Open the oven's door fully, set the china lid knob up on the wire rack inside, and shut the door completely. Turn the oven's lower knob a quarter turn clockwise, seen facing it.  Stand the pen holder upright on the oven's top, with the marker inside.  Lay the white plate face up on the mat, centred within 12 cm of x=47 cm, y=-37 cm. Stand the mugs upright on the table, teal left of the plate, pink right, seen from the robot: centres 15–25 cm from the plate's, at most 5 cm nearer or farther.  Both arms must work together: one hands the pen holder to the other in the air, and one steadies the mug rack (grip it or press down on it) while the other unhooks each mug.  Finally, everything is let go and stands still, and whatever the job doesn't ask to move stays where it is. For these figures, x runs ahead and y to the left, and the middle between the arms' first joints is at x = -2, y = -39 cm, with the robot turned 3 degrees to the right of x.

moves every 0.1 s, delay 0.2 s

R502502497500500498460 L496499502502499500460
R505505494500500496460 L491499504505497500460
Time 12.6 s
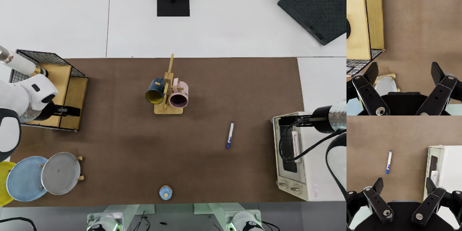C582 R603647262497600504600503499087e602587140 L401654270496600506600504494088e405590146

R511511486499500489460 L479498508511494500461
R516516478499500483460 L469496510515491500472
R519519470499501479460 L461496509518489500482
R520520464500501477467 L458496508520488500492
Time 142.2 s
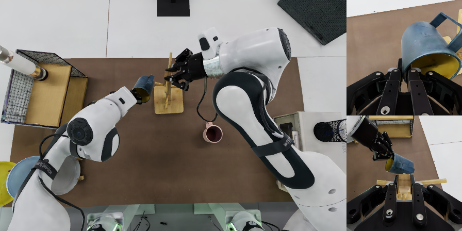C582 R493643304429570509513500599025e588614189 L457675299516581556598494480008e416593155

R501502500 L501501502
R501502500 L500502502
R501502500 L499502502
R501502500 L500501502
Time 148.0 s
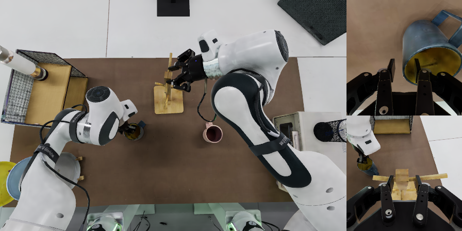C582 R494646304431572509513500599047e588614189 L441707254498596471599497484035e419599164

R497493498
R498497498
R499500498
hold
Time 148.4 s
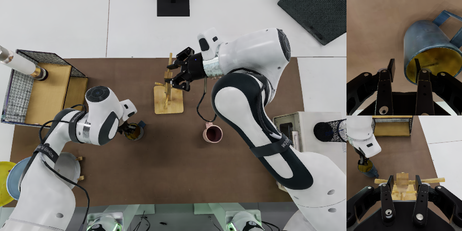C582 R493643304430571510513498599047e588614189 L441707254498596471599497484035e419599164

hold
hold
hold
hold
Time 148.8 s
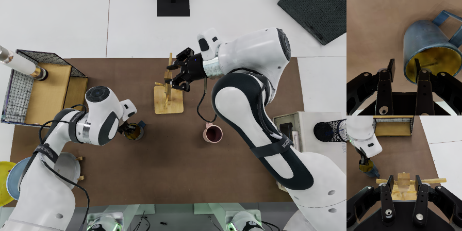C582 R493643304430571509512499599047e588614189 L441707254498596472599497484035e418598164

L500501498
hold
hold
hold
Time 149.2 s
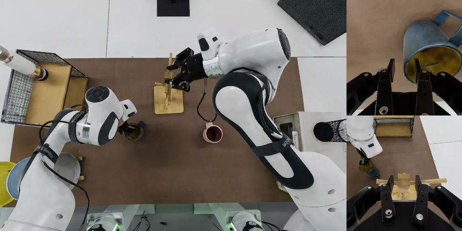C582 R493644304430571509512500599047e588614189 L441707254498596471599497484035e418598164

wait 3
R501496499 L500495501
R503493499 L500490501
R506484499 L500476501
R509477499 L499463500
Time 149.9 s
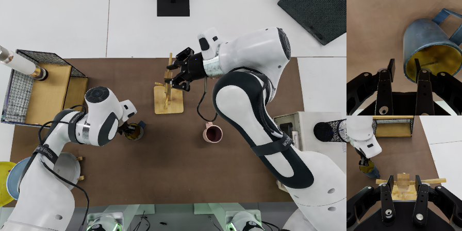C582 R493643304430571508512500599047e588615189 L441706254498596472599497484035e418598163

R513471498 L493456497500499502500
R516469498 L487454494501499504500
R526475497 L477462488503497507505
R535483495 L470471482504496509505
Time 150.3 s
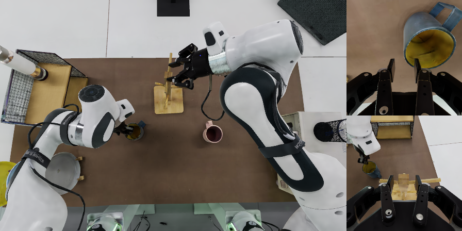C582 R496635304429570508512500599047e589614189 L439696252497596472599498483035e416595159

R534490494 L473482481503496508500
R539494491 L471487476503496509500
R542498488 L468488474504495509500
R539501487502499497500 L471489476504496509500
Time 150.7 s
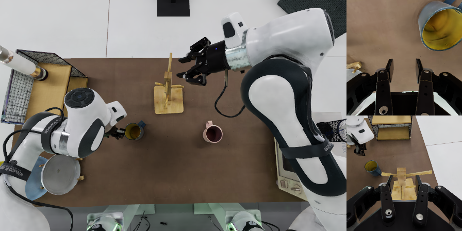C582 R506630305428569509513502599047e593612188 L430687248489596475599508486040e413592151

R543502485502499497500 L470487475505496509500
R545503484501499496500 L468486474505496509500
R541504484501499496500 L472488477505496508500
R542504485501499497500 L470488475505496508500
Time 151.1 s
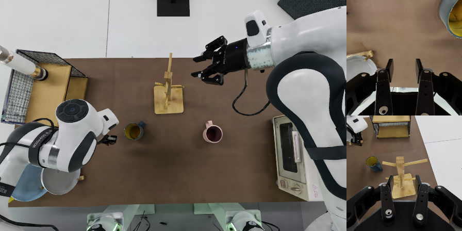C582 R518628304428569509513501599047e598609185 L420684241479595478598519489040e409589142

R542504485502499497500 L468487474506495509500
R537504486502499497500 L471488477505496508500
R530505487502500497500 L469487476505496508500
R524505488501500497500 L466486475505495509500
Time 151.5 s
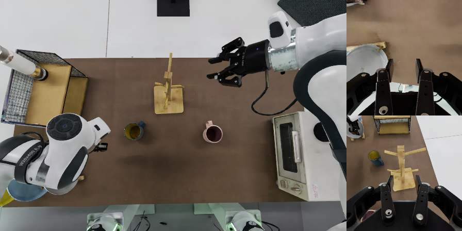C582 R529627302428569508513501599047e602605181 L411680234471594482596528493040e405587133

R517506489501500497500 L469487477505495508500
R512507490501499497500 L468486476505496508500
R508507492502499497500 L467485474506496509500
R506507492502500497500 L471486477505496508500
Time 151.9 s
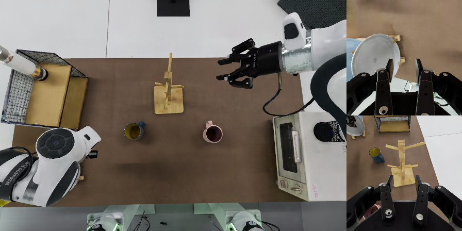C582 R534627301428569508513502599047e604604179 L401677227463592485593537498040e401587124

R506506493502500497500 L470485475506496509500
R506505494502500497500 L468484474506496510500
R506505495 L471485477505496509500
R504506497 L471485477505496509500
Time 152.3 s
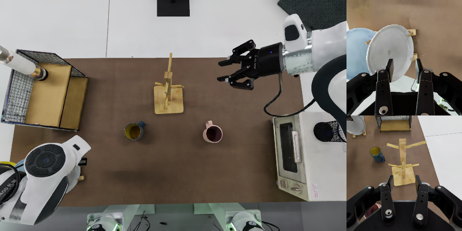C582 R535627300429570508512501599047e604603178 L391673220455589487589545502040e397588114

R501506499 L473486479505496508500
R499505501 L475487481505497508500
R499503502 L479489483504497507500
R499501502 L483493486504498505500
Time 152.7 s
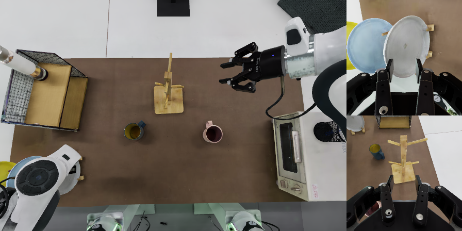C582 R536628299430571509512499599047e604601175 L383669214449585489585552507040e395589106

R499499502 L486496490503498504500
R499498501 L488499493502498504500
R499498501 L489500495502498503500
R499498501 L491500497502498503500
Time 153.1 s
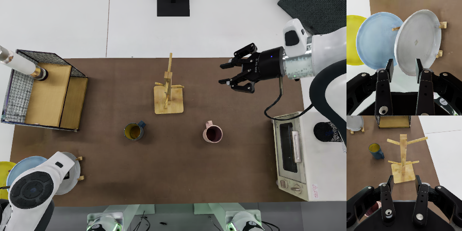C582 R536629299430571509513499599047e604601175 L378668210445583490583556509040e395591100

R499499501 L492500498502499502500
R499499501 L492499499502499502500
R499499501 L493499500503499502500
R499499501 L495499502503499501500
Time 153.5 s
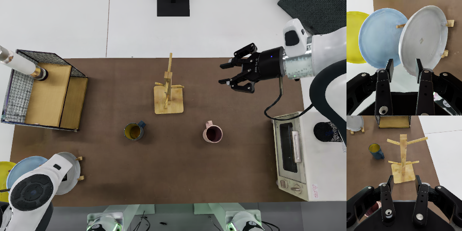C582 R536629299430571509513499599047e604601175 L375669208443582490581557510040e394591099

R499499501 L498498503
R499499501 L499498504
R499499501 L500498505
L500498506
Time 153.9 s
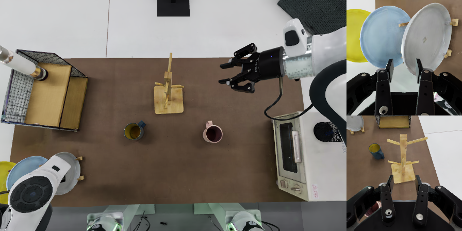C582 R536629299430571509513499599047e604601175 L374669207443581490581558511040e395592097

L500499505
L500499504
L500499503
L501500502
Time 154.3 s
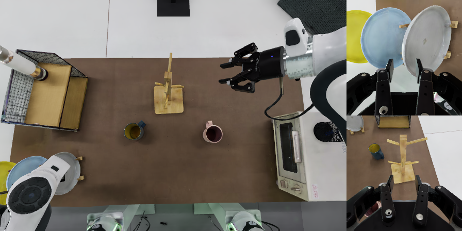C582 R536628299430571510513499599047e604601175 L373669208443582491581558512040e395592097

hold
hold
hold
hold
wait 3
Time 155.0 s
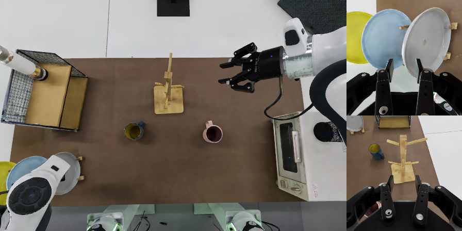C582 R536628299430571509513499599047e603601175 L374669208443581492581558512040e395592097

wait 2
L498503500
L497505500
L492512499
L487518498
L482523497
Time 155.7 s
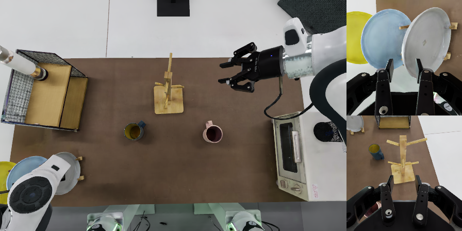C582 R536628299430571509512499599047e604601176 L373670208443581491581558512040e396592098

L480526497
L482523497
L485519497
L489513498
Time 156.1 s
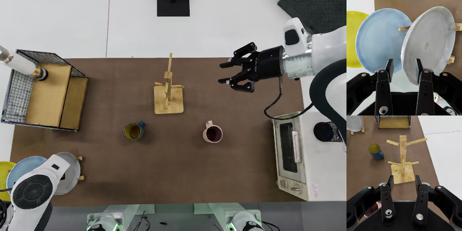C582 R536628299430571509512499599047e604601176 L368676208443581491580558512040e396592098

L492509499
L495505499
L496503500
L497502500
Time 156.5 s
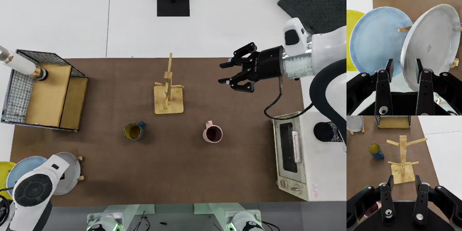C582 R536628299430571509512499599047e604601176 L366679207443581491581558512040e396591098

L497502500
L497502500500501500460
L498502499500501500460
L499501499500501500464
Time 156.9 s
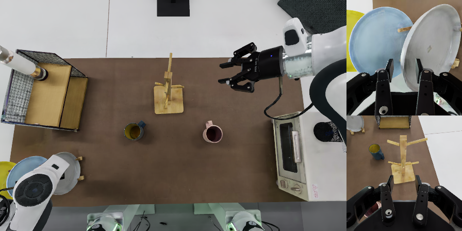C582 R536628299430571509512499599047e604601176 L366680207443581491580558512036e396591098

L500500499500501500475
L501499500500501500485
L502499500500500500492
L502499500500500500493
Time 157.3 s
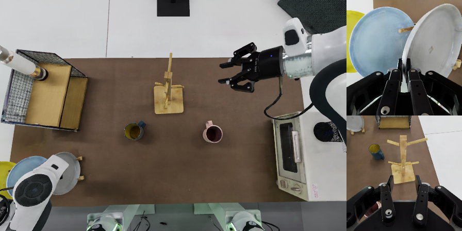C582 R536628299430571509512499599047e604601176 L365680207442581491580558512008e396592098

L502499500500500500493
L502499500
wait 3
L499495499
L497491498
L493479498
L489467497
L484455496
L482448496
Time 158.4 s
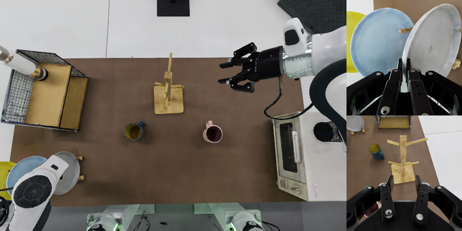C582 R536628299430571509512499599047e604601176 L365677208442581492580558513008e395592097

L483455495
L486464495
L490478495
L493487496497500499493
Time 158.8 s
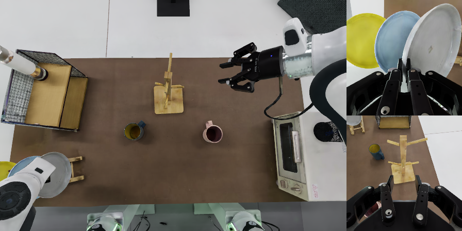C582 R536628299430571509512499599047e604601176 L361665207442581494580558513008e395593093

L495492496497500499493
L495493496497499499493
L496493496497499500493
L496493496497499500493
